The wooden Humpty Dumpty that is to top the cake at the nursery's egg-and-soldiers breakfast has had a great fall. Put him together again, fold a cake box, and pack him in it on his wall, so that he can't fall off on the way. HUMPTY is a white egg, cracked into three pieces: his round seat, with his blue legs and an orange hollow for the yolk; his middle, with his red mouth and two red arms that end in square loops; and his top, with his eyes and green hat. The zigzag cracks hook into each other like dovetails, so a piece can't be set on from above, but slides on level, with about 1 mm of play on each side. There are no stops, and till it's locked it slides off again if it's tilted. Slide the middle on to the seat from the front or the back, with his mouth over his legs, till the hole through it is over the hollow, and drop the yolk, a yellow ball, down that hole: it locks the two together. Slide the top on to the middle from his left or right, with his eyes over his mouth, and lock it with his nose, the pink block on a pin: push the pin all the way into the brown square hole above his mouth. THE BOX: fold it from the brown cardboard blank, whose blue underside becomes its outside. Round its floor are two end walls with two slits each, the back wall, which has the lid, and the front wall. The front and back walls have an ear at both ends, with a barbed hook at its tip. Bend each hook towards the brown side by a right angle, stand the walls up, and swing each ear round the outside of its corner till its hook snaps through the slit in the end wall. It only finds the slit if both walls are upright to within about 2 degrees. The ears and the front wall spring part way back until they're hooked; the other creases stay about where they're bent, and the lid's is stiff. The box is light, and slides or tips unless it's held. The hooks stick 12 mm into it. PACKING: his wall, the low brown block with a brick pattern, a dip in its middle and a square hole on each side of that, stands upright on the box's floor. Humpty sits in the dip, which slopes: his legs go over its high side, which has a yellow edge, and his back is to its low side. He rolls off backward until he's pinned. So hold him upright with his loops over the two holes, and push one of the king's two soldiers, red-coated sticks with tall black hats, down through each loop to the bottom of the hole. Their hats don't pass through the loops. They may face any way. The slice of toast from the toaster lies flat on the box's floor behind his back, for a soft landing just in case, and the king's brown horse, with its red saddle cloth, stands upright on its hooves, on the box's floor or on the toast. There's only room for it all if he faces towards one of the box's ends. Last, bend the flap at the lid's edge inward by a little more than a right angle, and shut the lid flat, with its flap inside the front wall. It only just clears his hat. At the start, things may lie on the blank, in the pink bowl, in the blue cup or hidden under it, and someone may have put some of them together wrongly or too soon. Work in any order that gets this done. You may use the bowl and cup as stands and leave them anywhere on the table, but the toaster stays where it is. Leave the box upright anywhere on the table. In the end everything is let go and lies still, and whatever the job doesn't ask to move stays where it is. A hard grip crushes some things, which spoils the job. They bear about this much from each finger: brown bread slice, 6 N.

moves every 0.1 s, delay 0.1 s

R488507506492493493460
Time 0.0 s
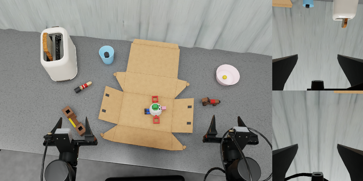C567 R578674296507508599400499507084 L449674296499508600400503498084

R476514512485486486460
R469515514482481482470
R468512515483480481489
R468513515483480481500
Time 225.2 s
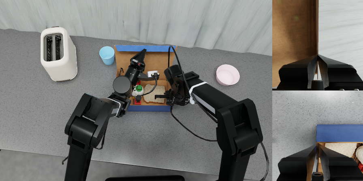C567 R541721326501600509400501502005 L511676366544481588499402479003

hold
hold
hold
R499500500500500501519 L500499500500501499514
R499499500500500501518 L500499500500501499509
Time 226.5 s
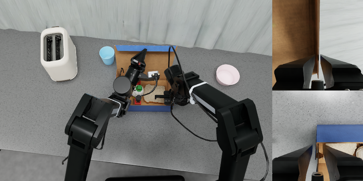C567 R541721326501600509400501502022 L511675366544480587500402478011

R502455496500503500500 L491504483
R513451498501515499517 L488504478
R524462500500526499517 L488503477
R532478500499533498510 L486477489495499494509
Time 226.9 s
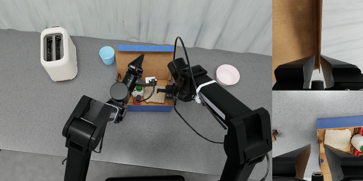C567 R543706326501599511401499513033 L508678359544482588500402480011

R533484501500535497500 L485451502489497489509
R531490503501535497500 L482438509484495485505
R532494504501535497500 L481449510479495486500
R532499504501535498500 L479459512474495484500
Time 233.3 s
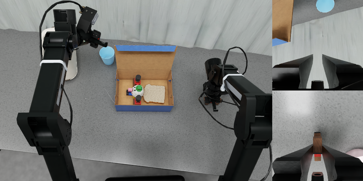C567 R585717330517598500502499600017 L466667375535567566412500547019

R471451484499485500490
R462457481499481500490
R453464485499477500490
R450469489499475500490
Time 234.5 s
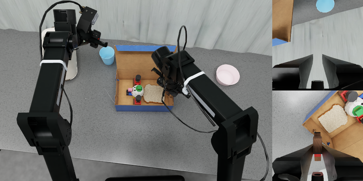C567 R530696333511599513423500563017 L466667375535567566412500547019

R469523519501485500490
R483529510501492500490
R492527505501497501490
R494523503
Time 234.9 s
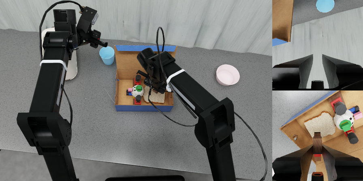C567 R523708337510598514415502552017 L466667375535567566412500547019

R495515502
R495510502
R495504502
R496500501
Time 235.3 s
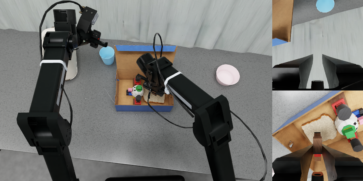C567 R523713337510598514415501552017 L466667375535567566412500547019

R496498500
R496498500
R496497500
R496497500
R497497500
R497498501
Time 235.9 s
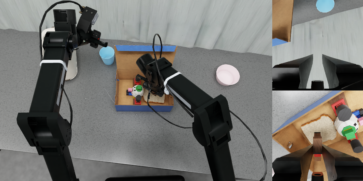C567 R522713337510598515414501552017 L466667375535567566412500547019

R498498501
R498498501
R499498500
hold
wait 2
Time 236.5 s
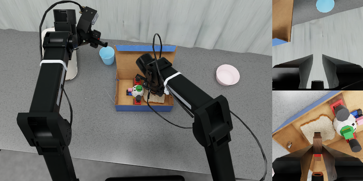C567 R522713337509598515414500552017 L466667375535567566412500547019

hold
R500510501
R499518502
R500519502
R501518500
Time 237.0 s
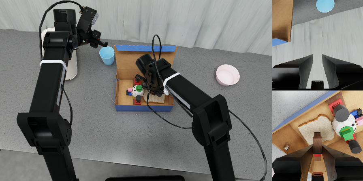C567 R521715338509598516414499552017 L466667375535567566412500547019

R501515501
R501514501
R502513500
R502512500
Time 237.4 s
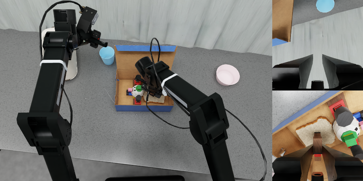C567 R521720339508598516414499552017 L466667375535567566412500547019

R502510500
R503511499
R503511499
R503509499
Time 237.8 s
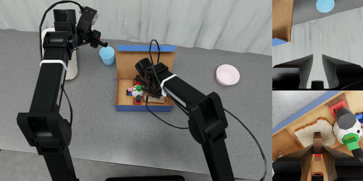C567 R521723339508598516415499552017 L466667375535567566412500547019

R502506499
R502505499
R503505499499499499516
R503504499499499499516
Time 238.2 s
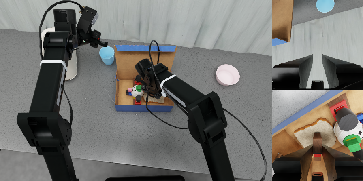C567 R521723339508598516414499552019 L466667375535567566412500547019

R503504499499500500513
R502503498
R501502499
hold
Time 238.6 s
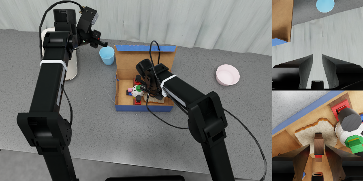C567 R521724339509598515414499552032 L466667375535567566412500547019

hold
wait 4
R499477497 L504482501500500500480
R498455494 L507464501500500500480
R510445488503497502529 L527473498499500500493
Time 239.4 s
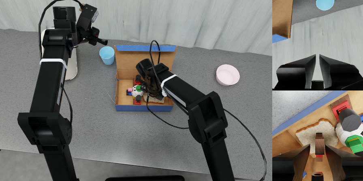C567 R521718338509599514414500551032 L468659377536565567412499548000

R522450483505494504529 L545495496497500500500
R537464479507492504517 L556513497496500500500
R543472480510490505500 L554516498497499500500
R544475480512489504500 L548514501
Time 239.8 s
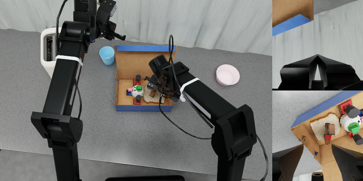C567 R532704331503598521411493546060 L486659376537567565413501550000

R544476481514488503500 L548516502
R545480480516487501500 L549519502
R546481480518487499500 L549519502
R546482481519487496500 L528511502
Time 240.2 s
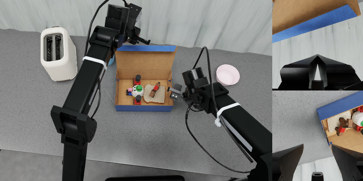C567 R553695320495592538406483530060 L509666376537567564413501550000

R546483482519487494500 L507503502
R547487481519486491500 L494498504
R548489480520486489500 L494498504
R541492483518488487500 L497498502
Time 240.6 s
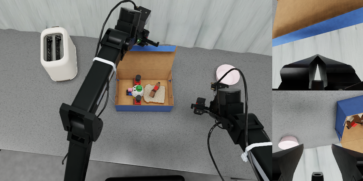C567 R574692310497582557402487514060 L511668376536567565412501548000

R534493487516489487500 L499499501
R524494492513491490500
R517494495511493492500
R507493500507495496500
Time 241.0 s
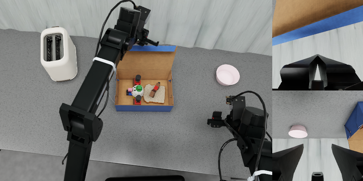C567 R585692304502573568400498504060 L511667377536567565412500548000

R501493503505497498500
R499493504504498499500
R499493504503498500500
R499493503503498500500
